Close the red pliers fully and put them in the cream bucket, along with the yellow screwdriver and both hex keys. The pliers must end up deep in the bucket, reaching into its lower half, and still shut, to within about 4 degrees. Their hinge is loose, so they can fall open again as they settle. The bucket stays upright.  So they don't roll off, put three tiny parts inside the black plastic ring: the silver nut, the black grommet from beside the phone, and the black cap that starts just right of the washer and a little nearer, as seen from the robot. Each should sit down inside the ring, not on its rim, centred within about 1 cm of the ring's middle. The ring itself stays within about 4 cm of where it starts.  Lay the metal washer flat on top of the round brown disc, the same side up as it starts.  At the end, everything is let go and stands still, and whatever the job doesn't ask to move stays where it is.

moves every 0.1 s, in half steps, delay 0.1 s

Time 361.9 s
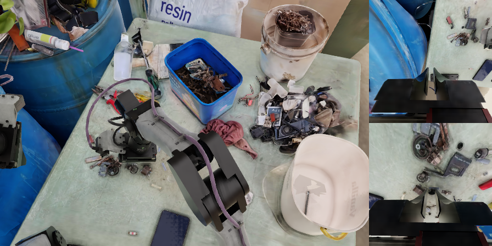C560 R471698329468595494484501599023 L403657314504591541600500490013

R498498510
R498498510
R495498512
R495498512
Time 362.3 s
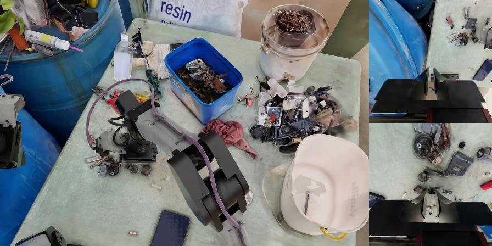C560 R471698329469595493484502599023 L403657314504591541600500490013

R495498512
R498476506
R498454498
R498422502502490506500
R491390512506480510500
R487394555511468517500
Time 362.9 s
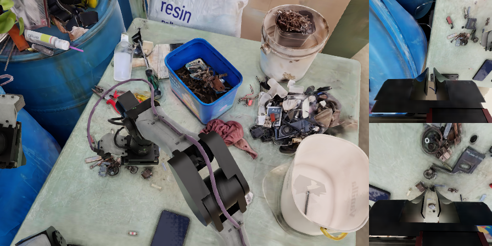C560 R474694325473595486482509598023 L403657314504591541600500490013

R492418584513462517500
R500456578509466512500
R511504573504470506500
R513526559500470504500
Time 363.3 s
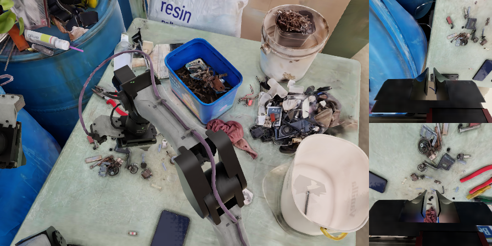C560 R473683335470594486467504594023 L403657314504591541600500490013

R503520560504472508500
R499510562508476510500
R497508554508480510500
R496510546508484510500
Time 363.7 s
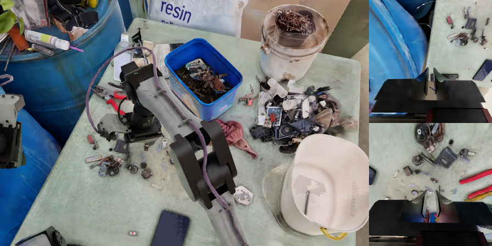C560 R474687341473594481456506590023 L403657314504591541600500490013

R496514538508486510500
R496514536508490510500
R494512540508490510500
R494514542508492510500
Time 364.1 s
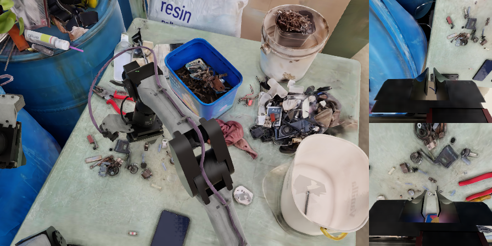C560 R475690342474594478451507587023 L403657314504591541600500490013

R494512542510492510500
R494506538510496508500
R492502536512500507500
R492500536512500507500
